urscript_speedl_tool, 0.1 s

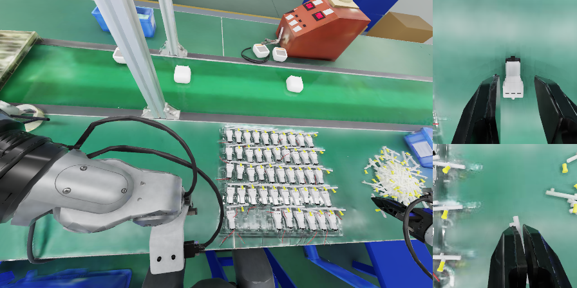R 448 339 19, 1 77 64, 100 0 -2, 5. L -61 347 0, 1 100 -8, -100 0 -8, 29. Camera 377, 6 89 45, 100 -7 0

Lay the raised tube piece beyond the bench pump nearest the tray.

speedl(in_tool([0.163, -0.177, 0.065, 0.09, 0.27, -0.11]), a=5) # right
rq_move(255) # right
speedl(in_tool([-0.017, -0.010, -0.079, 0.36, 0.47, -0.47]), a=5) # left
rq_move(160) # left
